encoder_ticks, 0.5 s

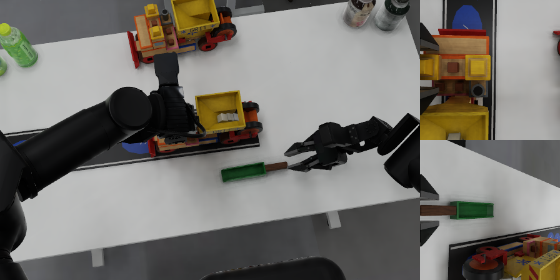R joints -24 -49 50 -75 -17 -10 59, 395 -192 58, 0 78 -63, 100 1 1, 26. L joints -82 28 -104 -83 151 27 63, 484 70 146, 17 0 -98, -2 -100 0, 45. Camera 140 51 1113, 30 -5 -95, -16 -99 0
1777,1493,2621,1195,1852,1930,2723,26,1119,2368,863,1101,3766,2356,2761,45

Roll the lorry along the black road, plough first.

1777,1493,2621,1195,1852,1930,2723,26,1121,2371,863,1102,3760,2358,2755,31
